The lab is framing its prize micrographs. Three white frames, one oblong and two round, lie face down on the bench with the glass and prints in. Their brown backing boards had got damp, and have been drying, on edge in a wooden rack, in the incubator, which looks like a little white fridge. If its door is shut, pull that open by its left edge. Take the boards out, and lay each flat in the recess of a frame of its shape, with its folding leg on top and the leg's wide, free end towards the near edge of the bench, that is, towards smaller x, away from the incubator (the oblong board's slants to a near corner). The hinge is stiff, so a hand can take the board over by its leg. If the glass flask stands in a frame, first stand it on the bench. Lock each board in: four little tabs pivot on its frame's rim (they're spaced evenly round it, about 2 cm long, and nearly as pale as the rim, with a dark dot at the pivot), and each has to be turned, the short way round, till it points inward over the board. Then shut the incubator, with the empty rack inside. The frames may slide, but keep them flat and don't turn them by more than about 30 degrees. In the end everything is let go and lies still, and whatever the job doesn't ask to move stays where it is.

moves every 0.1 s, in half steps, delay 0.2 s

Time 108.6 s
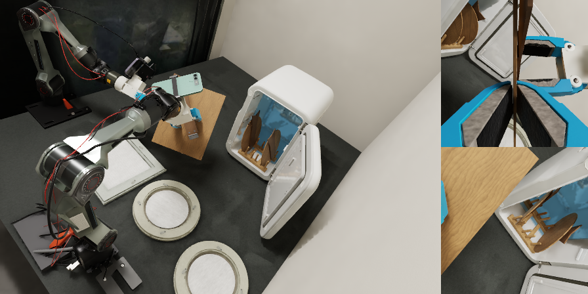C544 R514658432531570564584448516057 L495660440589502455470429436003

hold
L500496496
L500496496
R500498500502500499471 L500496496
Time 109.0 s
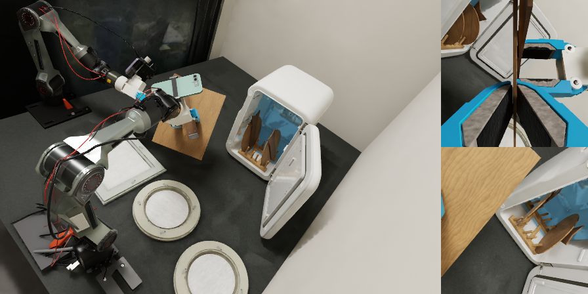C544 R514658433531570565584448516050 L495660440590502456470429436003

R500498500502500499471 L500496496
R497498499500500500484 L498496497
R497498499500500500483 L498496497
R497498499500500500483 L498496497
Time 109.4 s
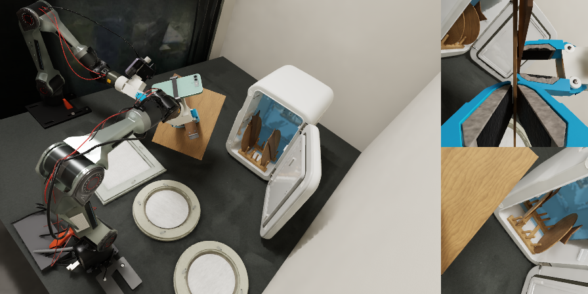C544 R514658433531569565584448515038 L495660440590503456471429436003

L498496497
L499496498
L499496498
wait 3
L499498498499500498539
L499498498499500498539
L501504502500500500527
L505520508502498506507
L506528510503496508500
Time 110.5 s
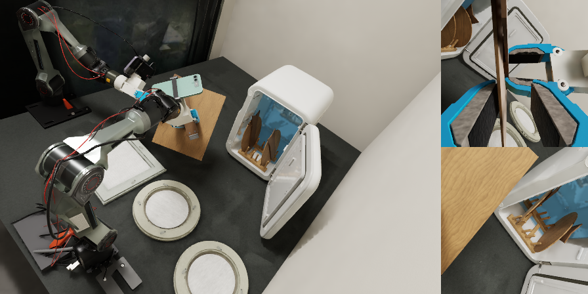C544 R514659432532569565584448515038 L494656439589498454467429438036

L505526508503498508500
L504526507504498507500
L483522518502498506500
L461518527
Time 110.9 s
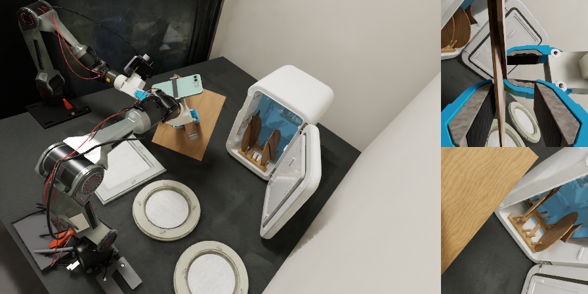C544 R514659432532570565584448515038 L494656439589498454467429438039

L439512538
L428504543499498503500
L444498531
L466488543491492501500
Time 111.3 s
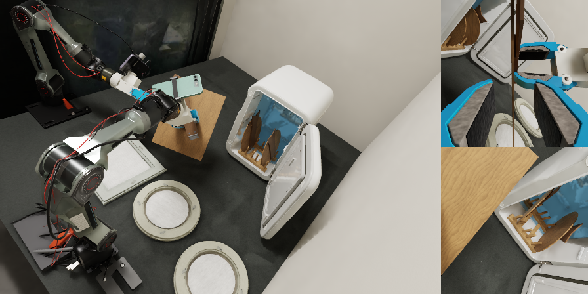C544 R514659432532570565584448515038 L488659444590501456470429436039

L485484562486484504500
L504480578480478506500
L517480584477476508500
L523482578477478508500
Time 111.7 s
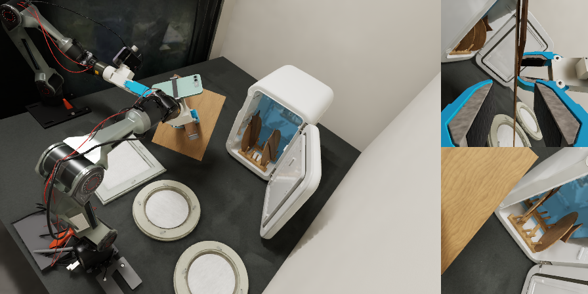C544 R514659432532570565584448515038 L483656451591500460472427438039

R494492494 L525474581474476504500
R487488487497498499490 L525466584473474503500
R485486484 L520468577475476502500
R471494480494492499490 L516468582475476502505
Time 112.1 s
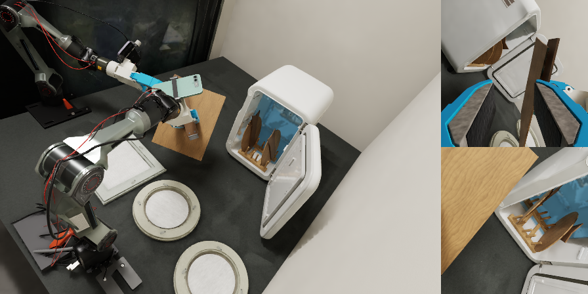C544 R514659432531570564584448515038 L487654465596500473485418445039

R459506481490488499490 L514468586472476501505
R458512482489486498490 L510472576474478500500
R446530482483480496490 L509470577471478499500
R440542484481476496490 L506470581471478499500
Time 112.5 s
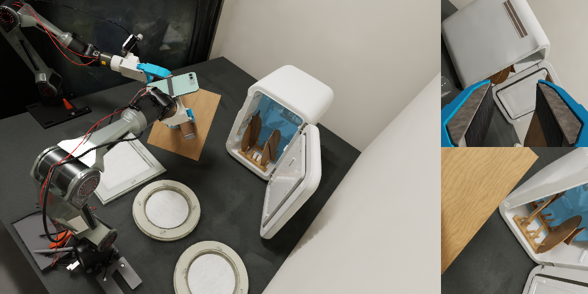C544 R509658430528572564583449520038 L490649478599498487492411455044

R445546485479476497490 L504472573474480500500
R442554483477474498490 L500472575471480499500
R439560482476472496490 L498472579470478498500
R447558487478476495490 L497474570472482497500
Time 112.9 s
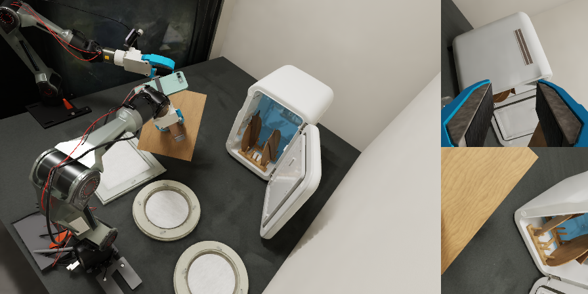C544 R499662428522577561579450535038 L491646490600498499498405468044

R444564483475474497490 L494474573471480495500
R443570484472472497490 L492472576468480494500
R453562485475476497490 L491476565473482495500
R447564484475474497490 L488474567471482495506
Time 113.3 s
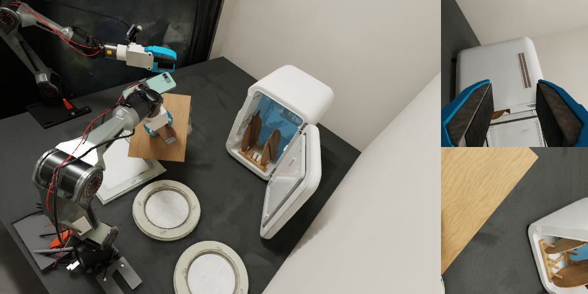C544 R490669427515582555572453551038 L491643502599498511500402482044

R444564483473472495490 L486474571467482493506
R455554486478476495490 L486476561472484494500
R453558482476474496490 L487478553474486493500
R449560483473470495490 L486480549477488493500
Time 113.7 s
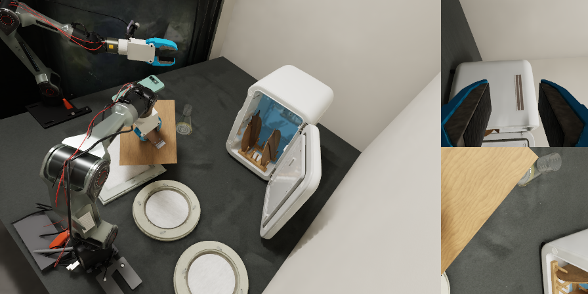C544 R480677426508588547562459566038 L490640513598498522499400497049

R460550485478476495490 L487482536481490493500
R454554484476474496490 L491486520488494496500
R449556483473470495490 L495490508493498497500
R462546484478476495490 L497492502
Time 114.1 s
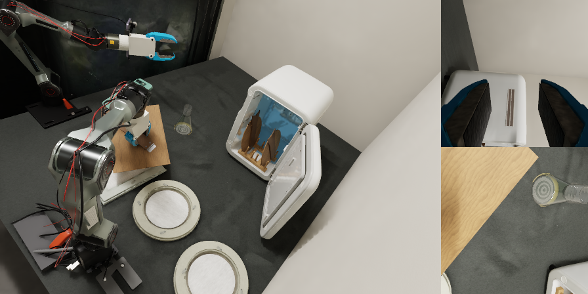C544 R472684424503592538551466579038 L488638520596498529496400509049

R455552481475474494490 L497490499
R451558479474470493490 L497490499
R465548482480476494490 L498492501
R464548480478476495490 L498494501
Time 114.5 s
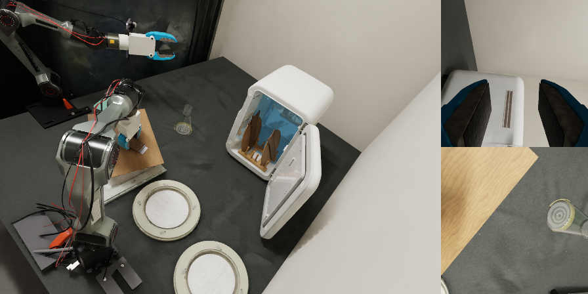C544 R464691424500596529538473588038 L488637520596499530495401511049

R464546480478476495490
R464546480478476495490
R469546477480478494490
R479542478482484495490
